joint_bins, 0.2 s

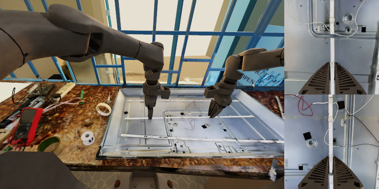R joints 24 -60 -135 -85 21 -14 62, 279 -407 26, 0 0 -100, 100 2 0, 12. L joints -14 3 116 -74 -57 60 -44, 266 -26 26, 0 0 -100, -100 -3 0, 14. Base. Camera -219 26 545, 81 -1 -59, 0 -100 1

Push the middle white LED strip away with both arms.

131 132 122 131 133 131 126 23 128 126 129 132 130 126 125 26 128 128 128
